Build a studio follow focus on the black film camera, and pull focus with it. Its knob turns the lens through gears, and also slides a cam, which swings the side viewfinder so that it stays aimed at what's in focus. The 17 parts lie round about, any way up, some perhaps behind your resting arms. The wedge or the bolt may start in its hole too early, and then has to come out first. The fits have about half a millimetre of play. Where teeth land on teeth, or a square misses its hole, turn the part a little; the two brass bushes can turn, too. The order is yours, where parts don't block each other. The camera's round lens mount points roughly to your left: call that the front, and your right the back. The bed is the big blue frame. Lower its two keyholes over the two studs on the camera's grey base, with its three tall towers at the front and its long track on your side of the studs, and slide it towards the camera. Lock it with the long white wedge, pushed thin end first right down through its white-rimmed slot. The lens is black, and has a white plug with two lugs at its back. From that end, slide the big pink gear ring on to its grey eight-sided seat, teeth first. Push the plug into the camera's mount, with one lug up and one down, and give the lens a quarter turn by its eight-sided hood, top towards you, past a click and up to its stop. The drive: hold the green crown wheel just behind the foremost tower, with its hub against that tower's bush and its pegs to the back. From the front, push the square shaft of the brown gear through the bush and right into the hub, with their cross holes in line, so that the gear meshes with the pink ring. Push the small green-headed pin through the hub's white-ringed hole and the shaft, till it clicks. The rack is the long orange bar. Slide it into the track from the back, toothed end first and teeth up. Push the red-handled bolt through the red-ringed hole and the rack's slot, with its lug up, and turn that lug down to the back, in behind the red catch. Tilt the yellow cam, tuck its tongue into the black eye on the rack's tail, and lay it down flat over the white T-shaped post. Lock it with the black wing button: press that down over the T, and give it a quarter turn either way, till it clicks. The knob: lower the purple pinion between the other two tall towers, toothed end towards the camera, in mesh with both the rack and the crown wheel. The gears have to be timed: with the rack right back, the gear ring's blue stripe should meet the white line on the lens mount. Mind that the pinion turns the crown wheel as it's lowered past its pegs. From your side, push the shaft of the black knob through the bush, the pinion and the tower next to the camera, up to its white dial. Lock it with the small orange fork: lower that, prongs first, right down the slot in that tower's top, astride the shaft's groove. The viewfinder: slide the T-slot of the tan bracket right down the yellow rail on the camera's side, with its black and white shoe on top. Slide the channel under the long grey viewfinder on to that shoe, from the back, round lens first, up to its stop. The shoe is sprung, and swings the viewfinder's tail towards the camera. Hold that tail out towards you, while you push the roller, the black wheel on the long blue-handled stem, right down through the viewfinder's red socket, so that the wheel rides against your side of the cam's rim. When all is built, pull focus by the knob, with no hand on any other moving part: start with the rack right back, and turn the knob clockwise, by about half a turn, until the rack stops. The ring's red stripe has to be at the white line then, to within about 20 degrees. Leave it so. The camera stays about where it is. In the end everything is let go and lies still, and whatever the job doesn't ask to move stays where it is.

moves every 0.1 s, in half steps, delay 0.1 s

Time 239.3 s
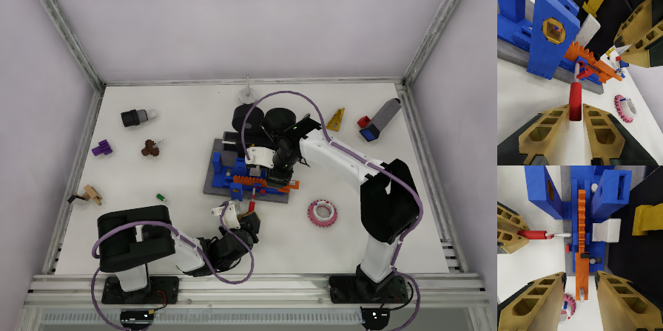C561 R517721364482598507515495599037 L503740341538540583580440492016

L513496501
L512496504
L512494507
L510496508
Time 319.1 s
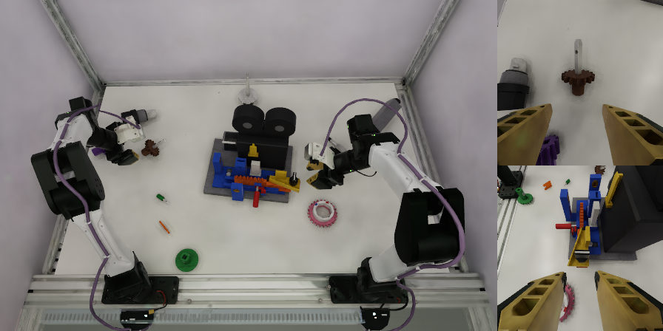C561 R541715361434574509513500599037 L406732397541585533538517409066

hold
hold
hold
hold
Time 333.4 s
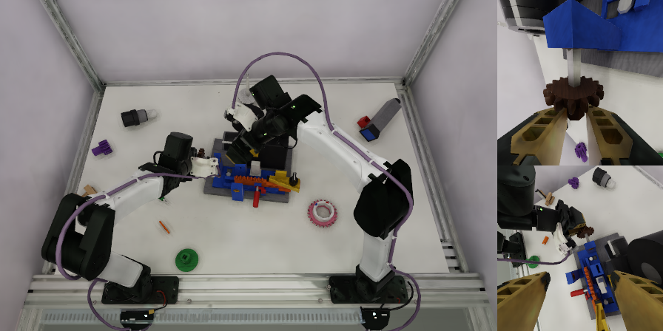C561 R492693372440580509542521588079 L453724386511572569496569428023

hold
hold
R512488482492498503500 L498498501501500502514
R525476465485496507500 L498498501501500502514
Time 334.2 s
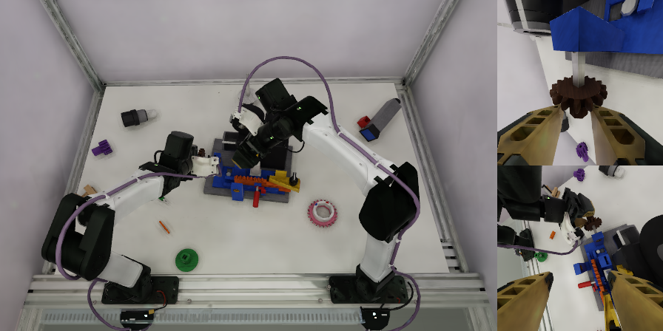C561 R496692366439579502540529587071 L453723386511571569496570429036

R543416463500500522493 L488498470493498504500
R541420464504500524493 L487490461493498504500
R545418466505500526500 L484484458493498504500
R524428470513496527495 L484480458495498503500
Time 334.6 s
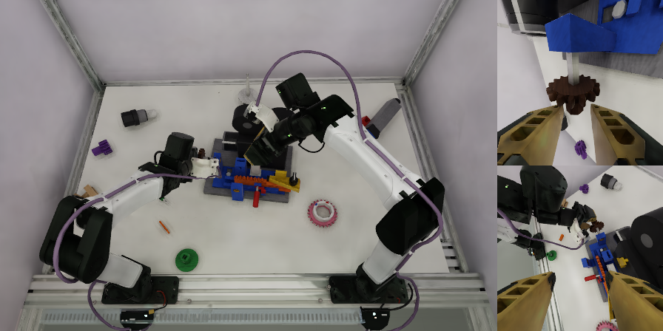C561 R503681362432574503539532586065 L453722384511573568495569427036

R497446473519490529495 L483482459495498503500
R479466478521486529500 L484482458495498503500
R468470487525486531500 L484482458496498505500
R455476475529480534500 L487480465498500504500
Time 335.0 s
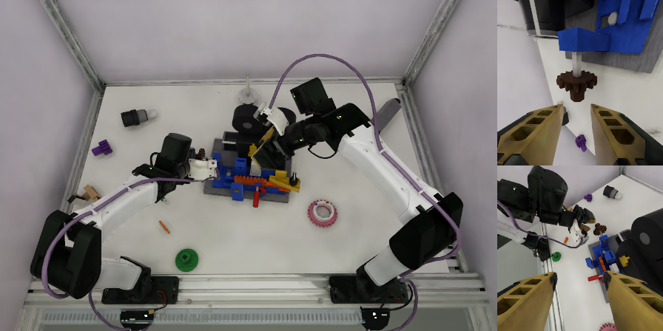C561 R505679358426567504535533588061 L453717380511572568496569428036

R444480458533474536500 L489478472501500502500
R443482453533472536500 L490478478
R446484449532472539500 L491484482
R452484448532472539500 L491492487
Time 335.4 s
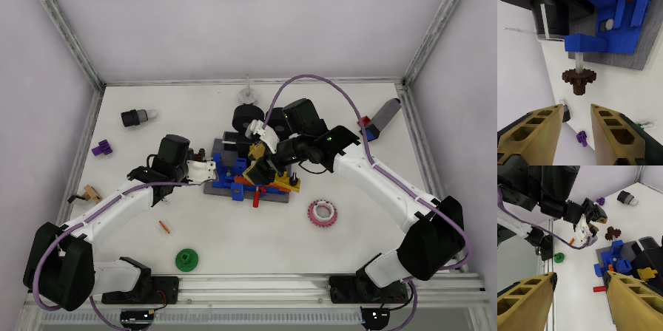C561 R498686351420560500522529593061 L453713377512571569496570429036

R456482443531472540500 L491498489
R462478439532472541500 L491498489
R469478434532472541500 L492498491
R473478429532472541500 L492498491
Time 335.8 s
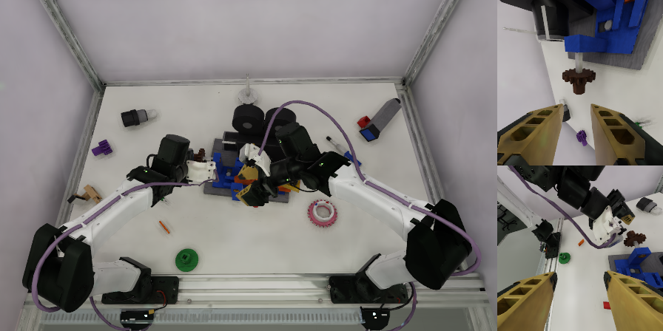C561 R492694340415552492506525597061 L453713377511572569496570428036

R478462452526478536500 L493496493
R474468457527480537500 L494498494
R470480457530482538500 L497502495
R474486457525484534500 L498504497
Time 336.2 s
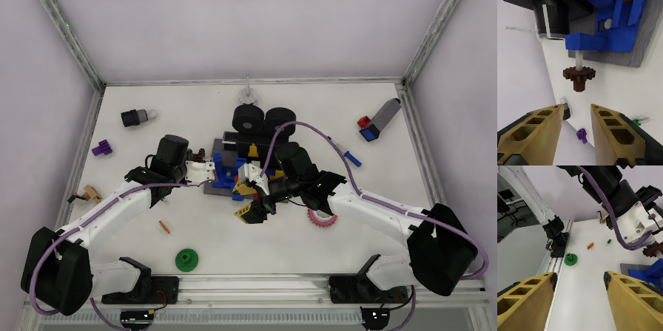C561 R490698331411544487494517598061 L452712376511572569496570428036

R458488475523486532500 L499504498
R438488500522490534500 L499504498
R434498505519492529500
R435516499515492526500 L499504498
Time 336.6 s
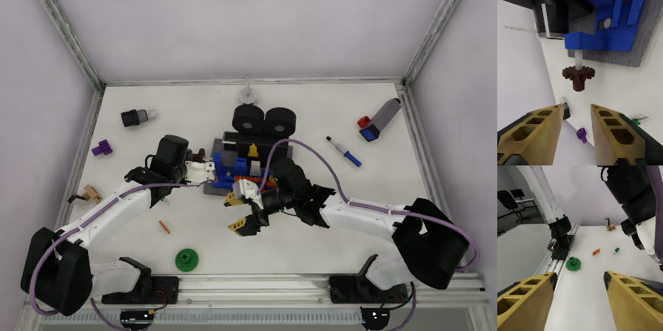C561 R484703326408536482485509598061 L452712376510572569496570428036

R436516496516494528500
R442510499516496528500
R445516493516496528500 L499504498
R447518489516496532500
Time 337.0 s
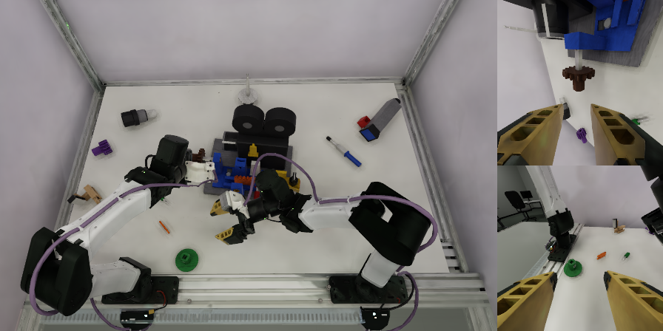C561 R475712323408531477478505597061 L452712376510572569496570428036

R453514490514498529500
R463520483512498526500
R470514484511500524500 L499504498
R474516481510500522500 L499504498
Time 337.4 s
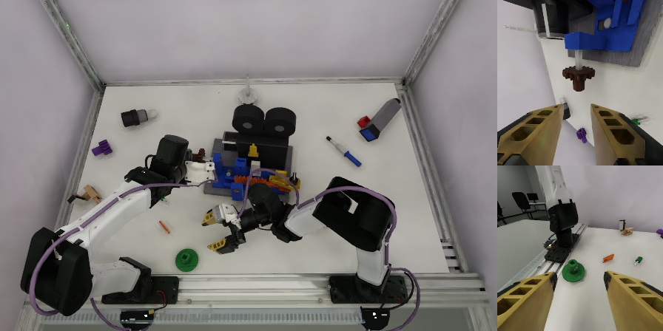C561 R469721319407526474473501596061 L452712376510572569496570428036

R479514485508500519500 L499504498
R486508493504502514500
R489502498503504512500
R492502498503504508500
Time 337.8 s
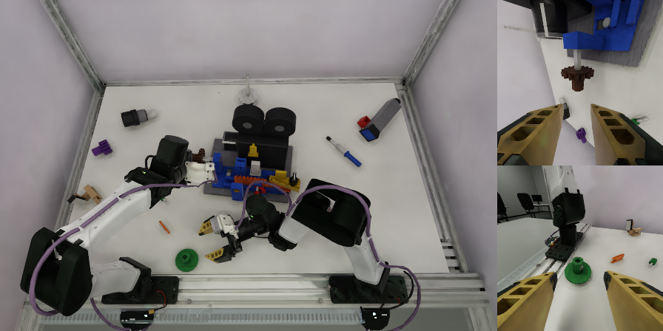C561 R467727315407523471470499596060 L452713376510572569495569428036

R493506497501504504500
R494506499
R496508501499504503500
R496510501
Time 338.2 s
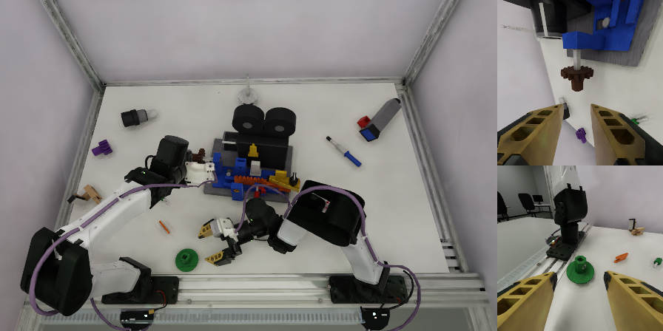C561 R467729314407523471470499595060 L452713376510572569495569428036

R496510501499504503500
R496506501
R495500503
R494496506
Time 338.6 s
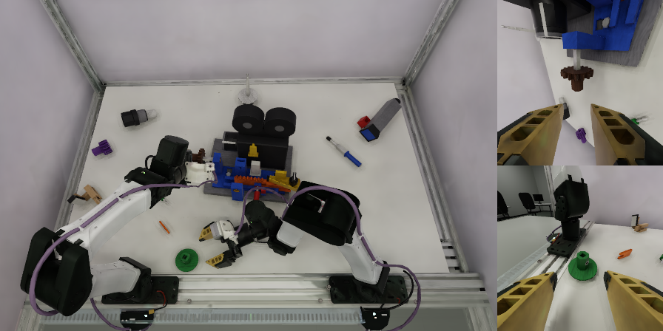C561 R467732313408524470469500595060 L451713376510572569495569428036

R494492506501504504500
R494494506
R494494506
R494494506
R494494506
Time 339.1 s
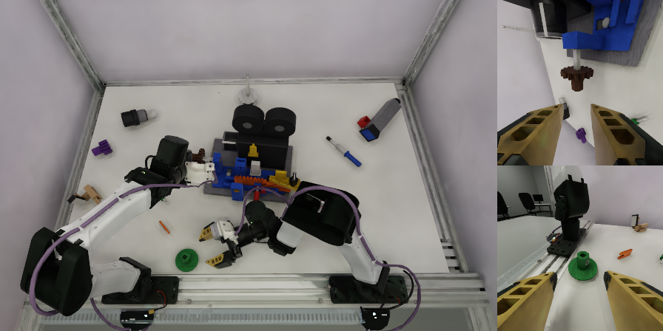C561 R467732313407524470470500595060 L451713376510572569495569428036

R496494505
R496496505
R497496502
hold
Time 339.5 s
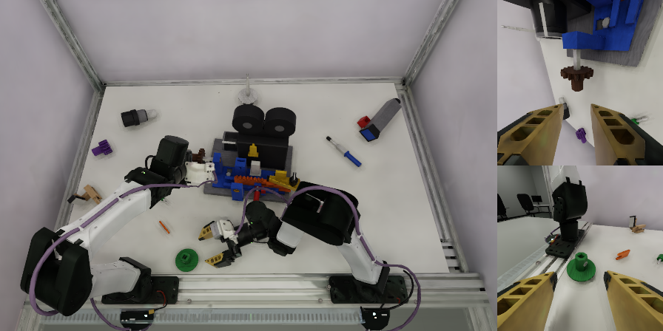C561 R466731313407523472471500596060 L451713376510572569495569428036

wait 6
R489504502502502499500
R481512503501504497500
R467520497501504497492
R458528491499502496492
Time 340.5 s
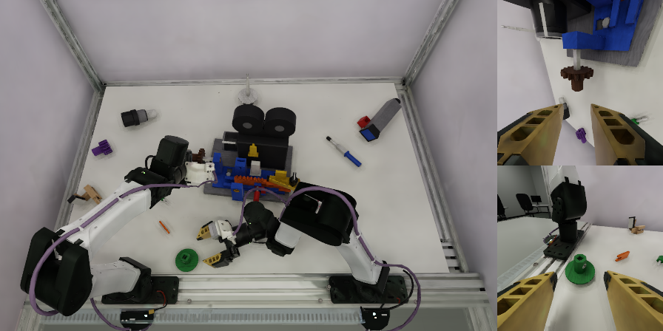C561 R464732313406522472472499596059 L451713376510572569495569428036

R462528489499502496495
R466524491
R473522496
R476522499
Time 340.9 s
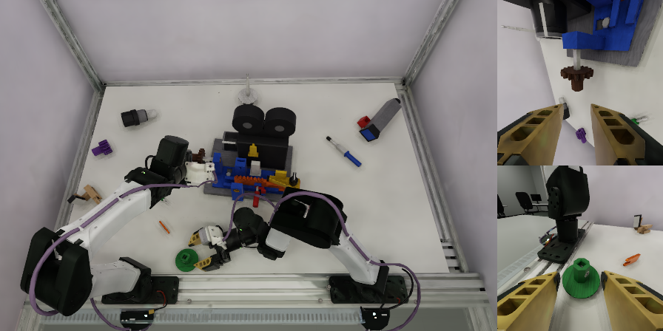C561 R458735311407523472471498596053 L451713376510572569495569428036

R478520500
R480516499
R486514497498500497500
R489512498
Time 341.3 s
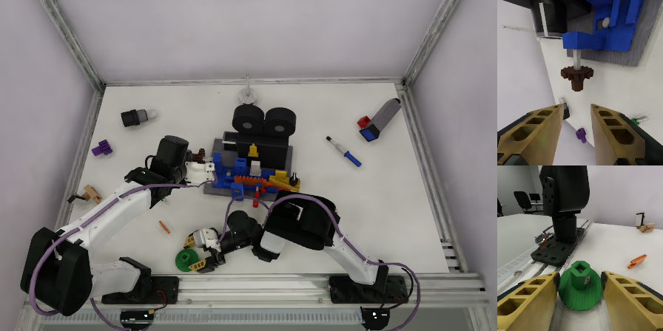C561 R455737310407523473472498596053 L452713376510572569495569428036

R494512499
R497510499
R500510500
R498510501
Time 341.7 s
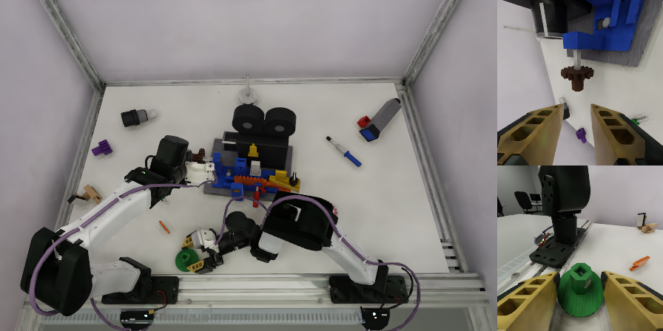C561 R454737310407523472471498596053 L452713376510572569495569428036

R498510501
R498510501
R501510502498500497460
R502508499498500497460
R502506499498500497466
R501506502498500497477
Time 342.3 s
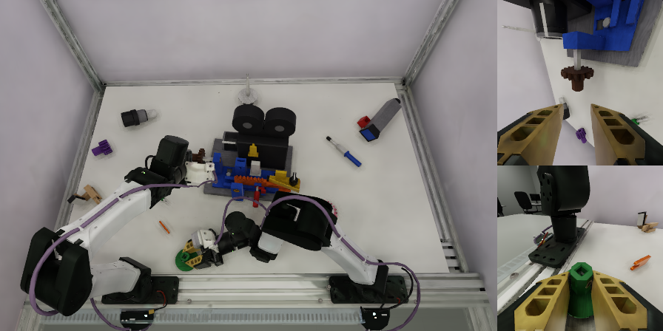C561 R453738310407523472471499596024 L452713376510572569495569428036

R501506502499500498477
R503506501499500498477
R504502499498500494490
R506500498495500489490
R506476498496500491490
R506452498496500491490
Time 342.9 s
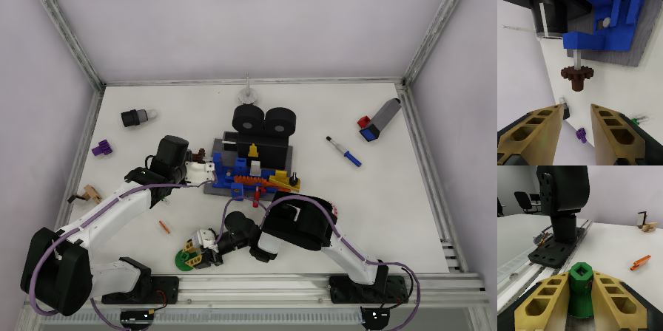C561 R453738310407523472471499596024 L452713376510572569495569428036

R504436499498500497490
R503422501502500506490
R502432499504500509490
R504448499504500509490
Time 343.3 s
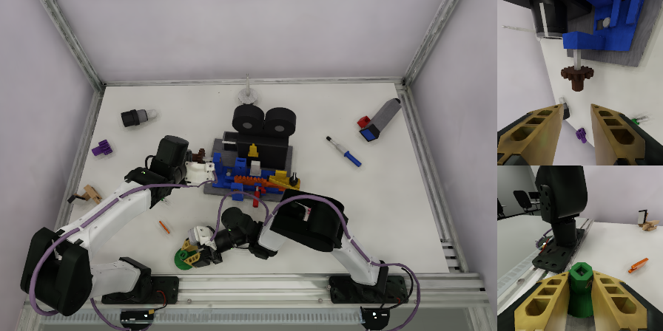C561 R453734310408527472472503596024 L452713376510572569495569428036

R504458499505500508490
R504460499505500508490
R504458499505500511490
R503456498505500511490
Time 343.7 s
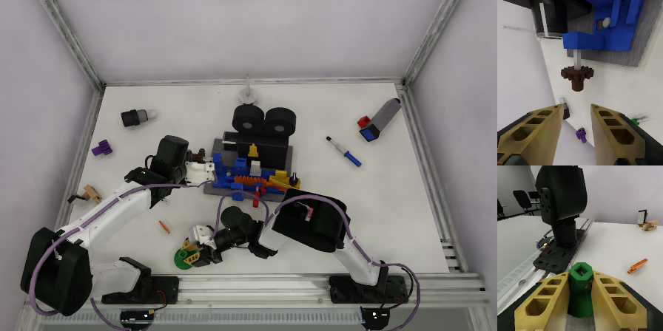C561 R453733310408528472472504596024 L452713376510572569495569428036

R502458499505500511490
R500466500504500509490
R500482500504500507490
R500494500
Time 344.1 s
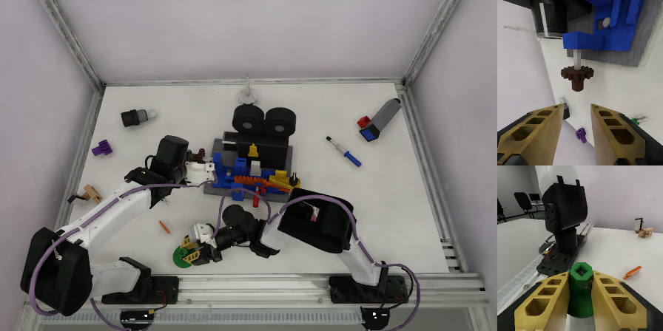C561 R453728310407525472472501596024 L452713376510572569495569428036

hold
hold
hold
hold
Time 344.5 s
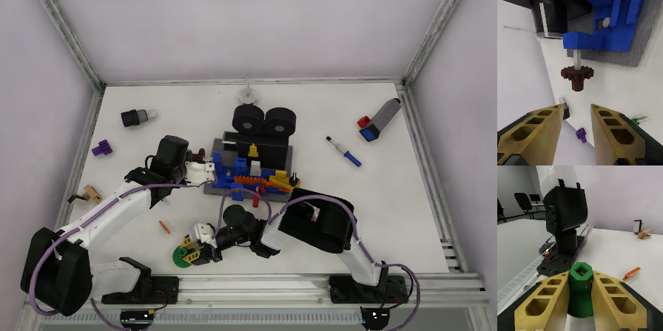C561 R454728310407524472472501596024 L452713376510572569495569428036

hold
hold
hold
R499514506497504492490 L499506496495498496495
R497526514496510483490 L499510491487496494495
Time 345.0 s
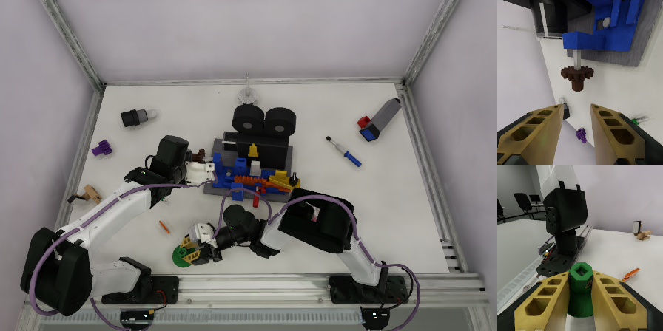C561 R453727310407524473472500596024 L452713376510572569495569428035

R498538518493514474490 L497516485480494491500
R495544522491516468490 L497522481474490489500
R486532533490522463490 L493516490465482482487
R473514546491528461490 L491508501460476478487
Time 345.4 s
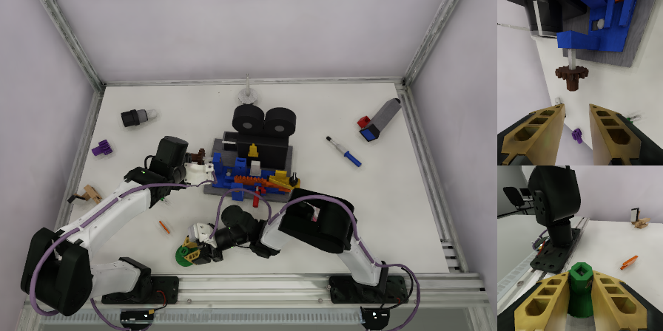C561 R454733312408533478478505597024 L451715374511575565499565424029

R468494554494532458490 L488502508455470475483
R477490556495536456490 L487506499452468474489
R494494554494536451490 L486510490448466474487
R510502548494538447490 L487512484447466473493
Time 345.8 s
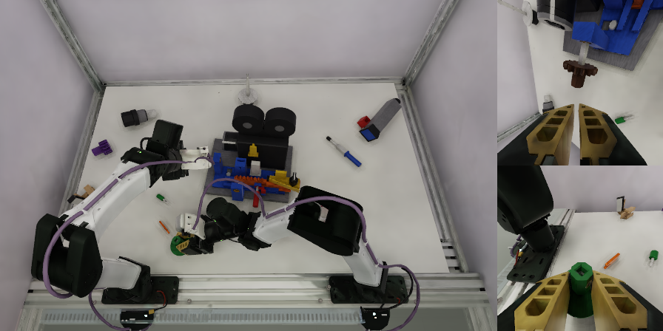C561 R449730320412546491493506600024 L448713377511583555516553417003

R525498546495538444490 L487512480445464474500
R536488544497538444490 L486510478445464474500
R538480547501538447490 L488508474445464474500
R537476553505536449490 L487506473447462473500
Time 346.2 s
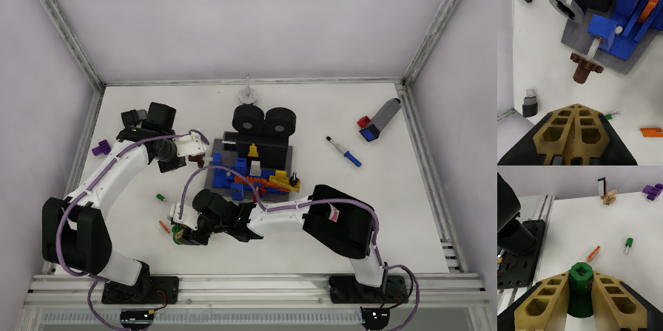C561 R450727327423564506511504599024 L445713378513590541536534413000

R535488558508536450490 L489504469444460472500
R535498561509536449490 L488502467444460472500
R540508562510534446490 L490500466444460472500
R546520563512534442490 L490498463444460472500
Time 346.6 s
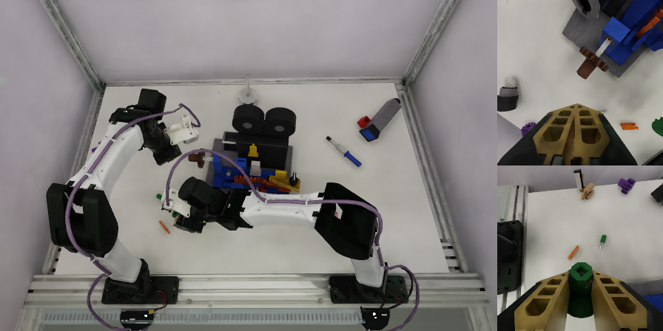C561 R451719336437574522526494596024 L442712378517594528554515417000

R558536560511534436490 L492496462444460472500
R570544557510532431490 L494494461444458472500
R580534553513532432490 L494492461442458473500
R585520554516530433490 L495488460442458473500
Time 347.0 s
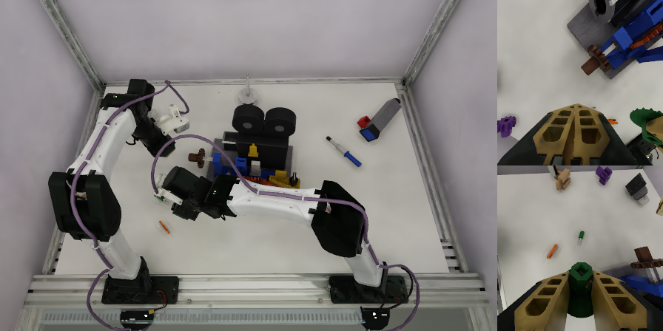C561 R454715345456582537536479591024 L439711378523596516570495428000

R593508552516528433490 L495486460442456473500
R596502549517528431490 L496484457442456473500
R604498547519526430490 L500484464445456471500
R610496545521524429490 L503482472446458468500
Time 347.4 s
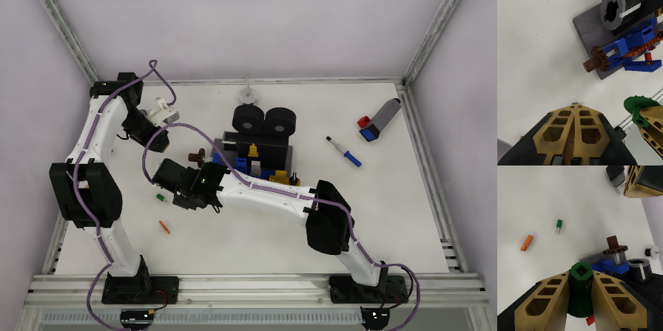C561 R460708352479584549539461583024 L437708376531595506581477445000

R618488542521522426490 L514496481450460463500
R620480541521520426490 L525508486452462459500
R598494529516516440490 L527510480458472465500
R590490528515512442490 L535514480457472463500
